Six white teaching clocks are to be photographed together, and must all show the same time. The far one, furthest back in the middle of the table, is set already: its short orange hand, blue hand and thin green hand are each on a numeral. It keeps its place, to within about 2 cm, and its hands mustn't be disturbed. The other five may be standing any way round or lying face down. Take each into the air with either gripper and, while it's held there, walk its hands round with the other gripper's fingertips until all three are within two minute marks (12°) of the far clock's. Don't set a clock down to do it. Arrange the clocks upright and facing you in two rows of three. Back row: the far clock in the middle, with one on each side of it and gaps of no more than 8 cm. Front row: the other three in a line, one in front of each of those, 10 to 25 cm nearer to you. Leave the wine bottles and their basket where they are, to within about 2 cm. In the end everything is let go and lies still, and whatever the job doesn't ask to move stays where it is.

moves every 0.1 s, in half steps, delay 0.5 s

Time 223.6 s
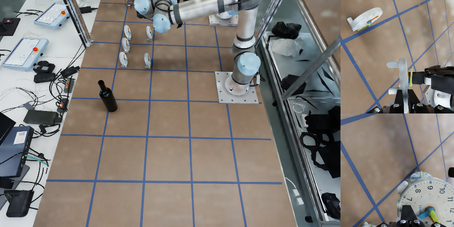C561 R504709542470571436470430436000 L497697528530571564530429564010

hold
R490492500
R480488498
R470482497
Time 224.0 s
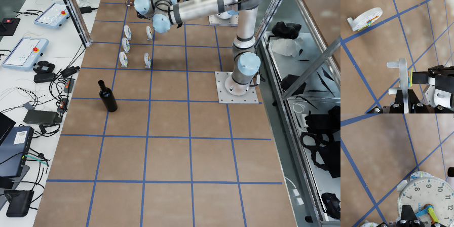C561 R504708544470571436470430436000 L497697528530571564530429564010

R462480495
R458480495
R456480495
R456478495
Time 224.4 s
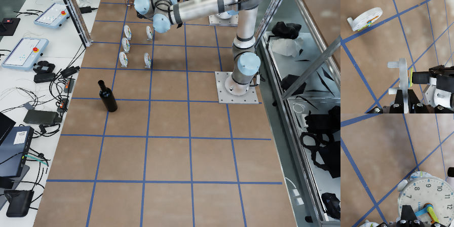C561 R504707544470571436470430436000 L497697528530571564530429564010

R458480495
R468488493
R476496492
R484504490
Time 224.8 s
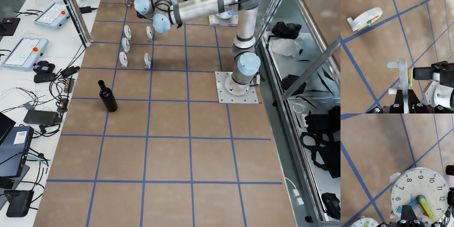C561 R500705544470571436470430436000 L497697528530571564530429564010

R488508490
R492508490
R496506490
R500500488
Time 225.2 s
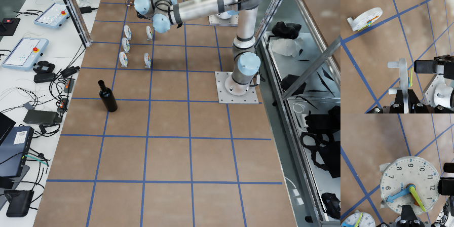C561 R495702543470571436470430436000 L497697528530571564530429564010

R506494484
R504488478
R504482474
R503478472
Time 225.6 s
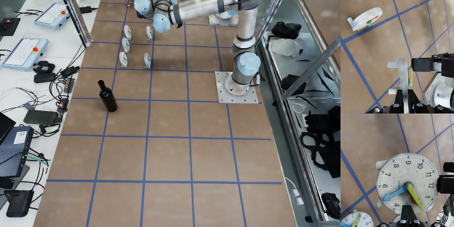C561 R494703542470571436469430436000 L497697528530571564530429564010

R505476472
R509478472
R513480472
R519484472
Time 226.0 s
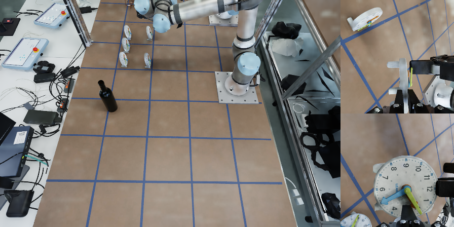C561 R495703540470571436469430436000 L497697528530571564530429564010

R524486474
R528490475
R530496479
R534502485
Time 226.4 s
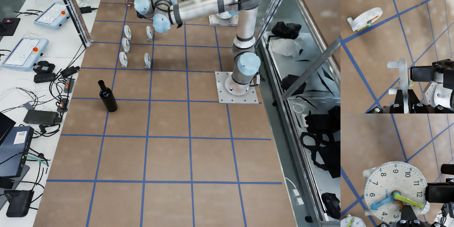C561 R495700537470571436469430436000 L497697528530571564530429564010

R534506489
R534510495
R534514499
R532518503
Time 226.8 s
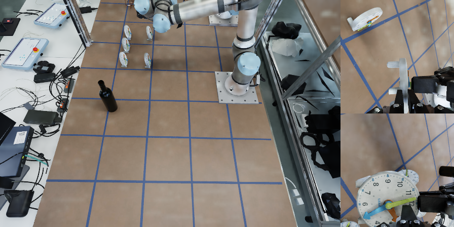C561 R498698534470571436469430436000 L497697528530571564530429564010

R530520507
R530522509
R528522509
R524518510
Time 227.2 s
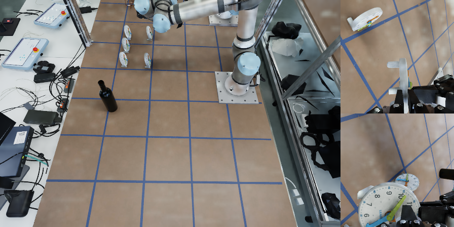C561 R503700533470571436469430436000 L497697528530571564530429564010

R518514508
R514510506
R510508504
R506502504
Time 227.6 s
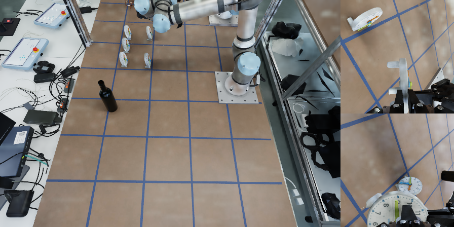C561 R506702534470571436469430436000 L497697528530571564530429564010

R506498502
R504492506
R506488508
R496488514
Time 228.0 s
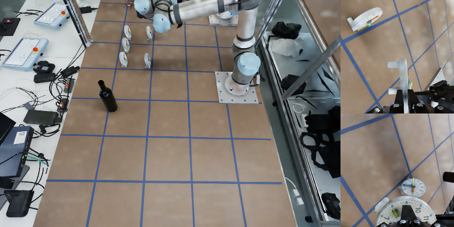C561 R508704534470571436469430436000 L497697528530571564530429564010

R484488520
R474488522
R466488525
R464488525
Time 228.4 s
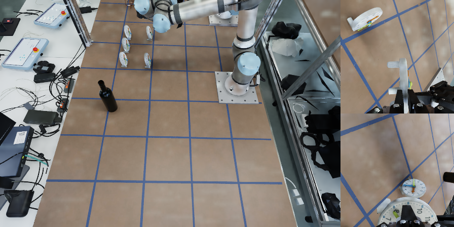C561 R509703535470571436470430436000 L497697528530571564530429564010

R466488523
R470492521
R472494519
R474494516
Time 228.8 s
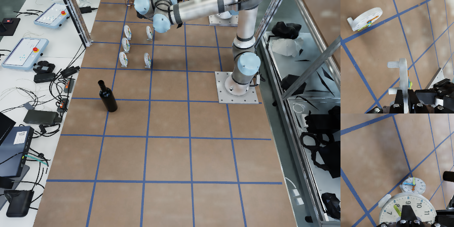C561 R507702537470571436469430436000 L497697528530571564530429564010

R476494514
R478494514
R480496512
R482496510
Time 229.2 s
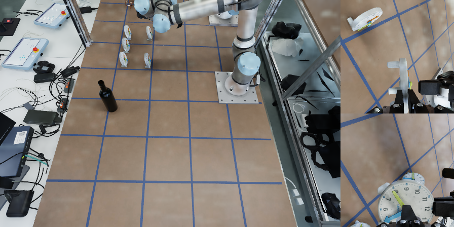C561 R504700540470571436470430436000 L497697528530571564530429564010

R482498510
R484498508
R486498508
R486498508
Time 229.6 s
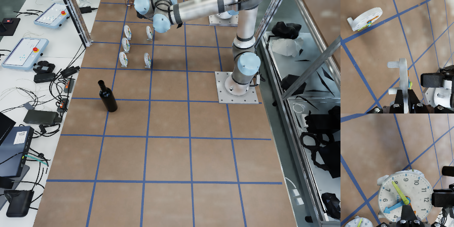C561 R501700542470571436470430436000 L497697528530571564530429564010

R488498506
R488498506
R490498506
R490498504
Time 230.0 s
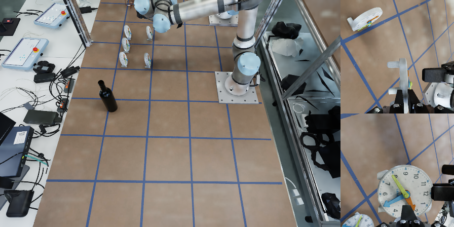C561 R499699543470571436470430436000 L497697528530571564530429564010

R492500504
R492500504
R492500504
R492500504
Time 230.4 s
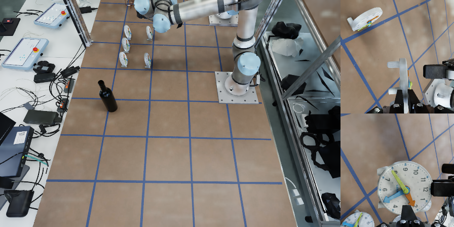C561 R498699544470571436470430436000 L497697528530571564530429564010

R492498504
R492498504
R492498504
R492500504
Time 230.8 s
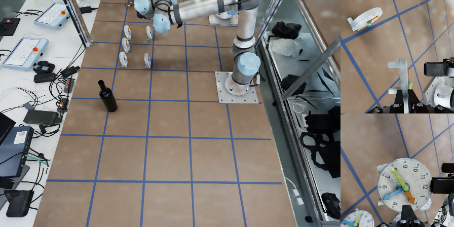C561 R497699545470571436470430436000 L497697528530571564530429564010

R492500504
R494500502
R496500502
hold
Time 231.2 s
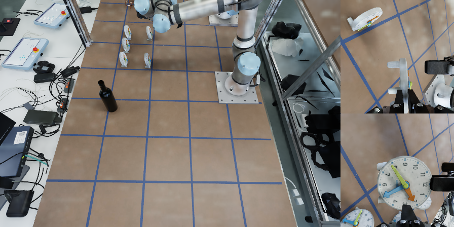C561 R496698545470571436470430436000 L497697528530571564530429564010

hold
hold
L496504498500504504490
L488516496496516510490
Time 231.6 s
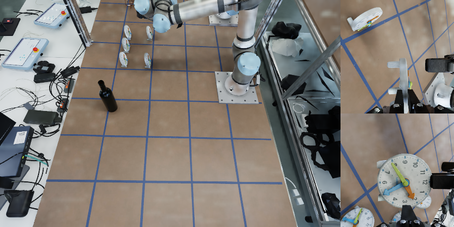C561 R496698545470571436470430436000 L497697528530571564530429564010

L474536492490532518490
L458556489485552528490
L442578483479572536490
L426594479475588542490
L412606478473602545490
L402612476471612545490
L398612478471616541490
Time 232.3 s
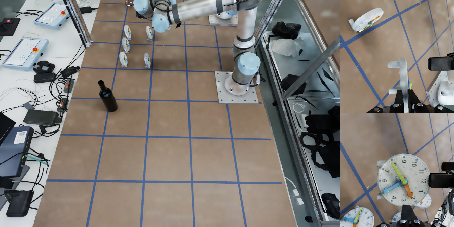C561 R495698546470571436469430436000 L495700528532574560538433563010

L398604482471614535490
L404592486475604528490
L416576490478588522490
L436556493482566514490
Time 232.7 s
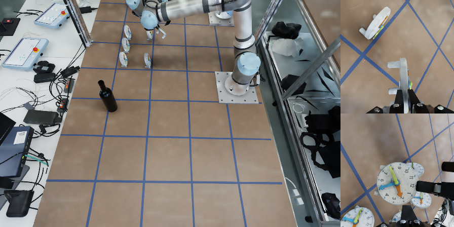C561 R495698546470571436469430436000 L486711525536585538570448549010

L458536497488544510490
L474522498492526506490
L488512500496514502490
L492506500498506502490
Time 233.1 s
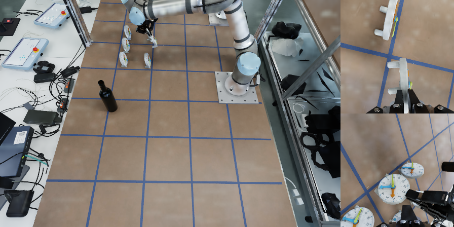C561 R495698546470571436469430436000 L474723523534593511592464516010

L496504502
hold
hold
L498508502
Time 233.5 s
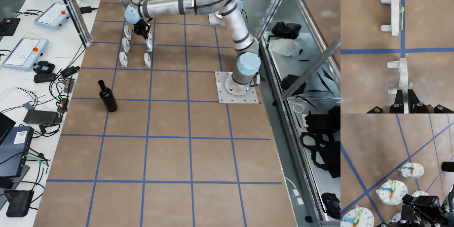C561 R495698546470571436470430436000 L470728522532595501595468501010

L500522500
L500530500
L502528500
L502522498
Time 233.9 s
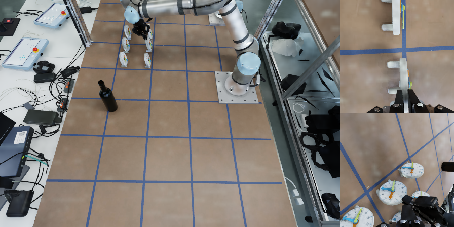C561 R495698546470571436470430436000 L469728522531595500595469500010

L502512498
L502508498
L502504498
hold
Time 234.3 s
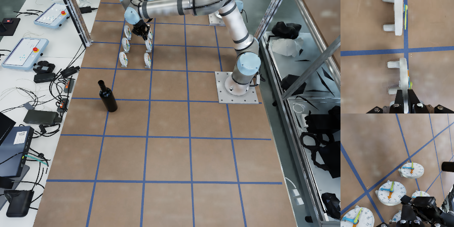C561 R495698546470571436469430436000 L469731522531595500595469500010

hold
L502500500500500498530
L502498500500500498530
L502498500500500500530
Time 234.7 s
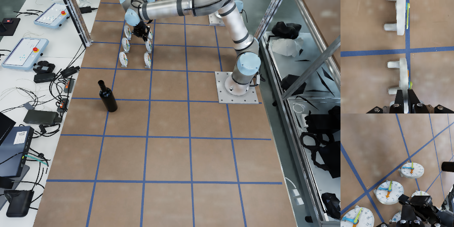C561 R495698546470571436470430436000 L469732522531595500595469500010

L500498500500500500530
L498492500500500500521
L496488500500500500505
L492478500
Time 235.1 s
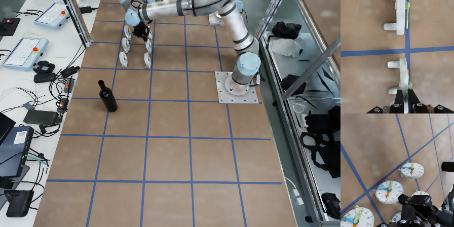C561 R495698546470571436470430436000 L469732522531595500595469500010

L490470500
L490464500
L490460500
L492458500
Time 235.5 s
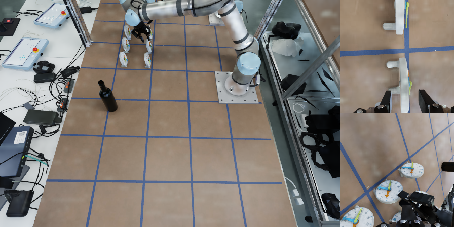C561 R495698546470571436470430436000 L469732522532595500595468500039

L494456500
L494464500
L496472500
L498482500
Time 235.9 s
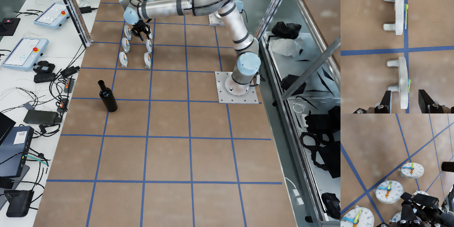C561 R495698546470571436470430436000 L468728522532595500595468500039

L498488500
L498490500
L498492500
L498494500
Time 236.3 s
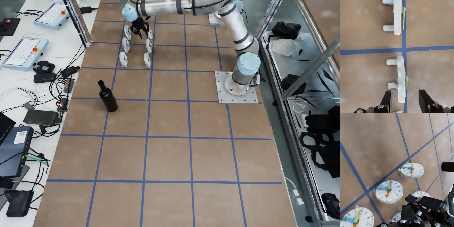C561 R495698546470571436469430436000 L468725522532595500595468500040

L498496500
hold
hold
hold
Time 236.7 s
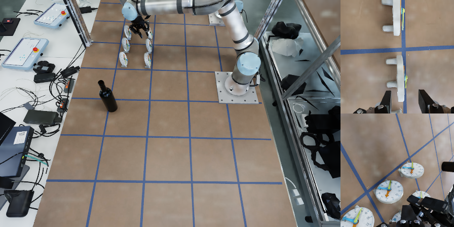C561 R495698546470571436469430436000 L467724522532595500595468500040

hold
hold
L493474446
L487418328
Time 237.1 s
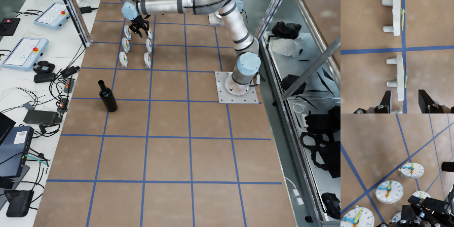C561 R495698546470571436469430436000 L467723522532595500595468500040

L495366214
L499378240
L506408300
L517424332
L516450390
L513468426
L509482456
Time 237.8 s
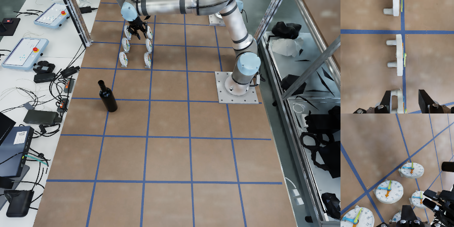C561 R495698546470571436469430436000 L465713501531595500595469500040

L506492478
L504496490
L504500496
hold
